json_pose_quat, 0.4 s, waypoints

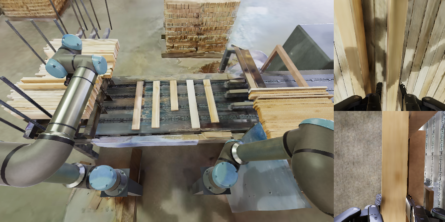R 97 -785 307, 100 1 0, 0 0 -100, 36. L 480 532 395, 0 52 -86, -100 0 0, 26. Camera -119 -33 1041, 53 1 -85, -2 -100 -2
{"right": {"position": [0.097, -0.785, 0.307], "rotation": [0.502, -0.501, 0.498, -0.500], "gripper": 0.036}, "left": {"position": [0.480, 0.532, 0.395], "rotation": [0.189, -0.681, 0.682, 0.190], "gripper": 0.026}}

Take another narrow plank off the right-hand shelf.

{"right": {"position": [0.094, -0.785, 0.327], "gripper": 0.000}, "left": {"position": [0.479, 0.531, 0.417], "rotation": [0.189, -0.680, 0.682, 0.190], "gripper": 0.025}}
